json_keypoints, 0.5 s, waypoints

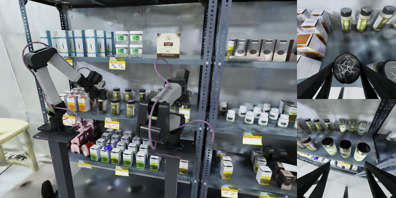R 206 -289 179, 86 20 -48, 22 -98 0, 80. L 334 214 107, 80 1 -60, 0 -100 -1, 56. Camera -730 -366 477, 93 22 -31, 23 -97 0
{"right": {"points": [103.2, -312.3, 236.2, 195.0, -240.0, 179.2, 217.1, -337.4, 178.8]}, "left": {"points": [238.9, 213.8, 179.5, 334.5, 176.4, 106.6, 334.5, 252.3, 107.3]}}

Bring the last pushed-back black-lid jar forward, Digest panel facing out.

{"right": {"points": [103.3, -312.2, 236.2, 195.0, -239.7, 179.1, 217.1, -337.7, 178.6]}, "left": {"points": [233.6, 185.1, 188.9, 337.6, 193.8, 122.1, 314.0, 251.1, 121.6]}}
